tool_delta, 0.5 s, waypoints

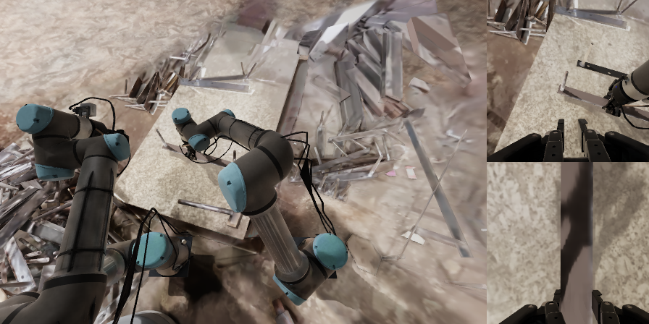R -268 968 595, 0 100 0, -34 0 -94, 42. L -482 672 490, 17 89 43, 99 -16 -5, 20. Camera 1077, -2 87 49, 100 2 0

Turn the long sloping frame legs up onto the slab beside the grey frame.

R501501530500500500466 L475371469493459590499
